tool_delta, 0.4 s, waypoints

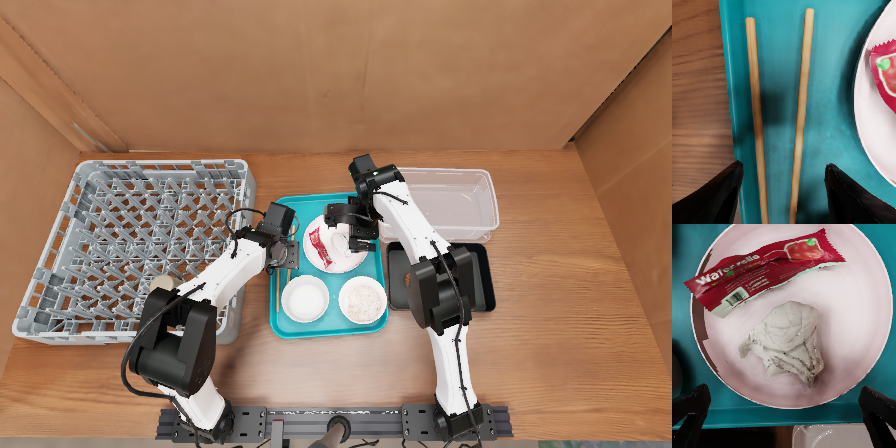R 40 815 379, -24 97 -2, -1 2 100, 94. L -149 851 325, 2 96 27, 100 -2 -1, 56. Camera 905, -1 90 45, 100 1 0

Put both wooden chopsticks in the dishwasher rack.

R500500500500500500501 L484496530502493500499
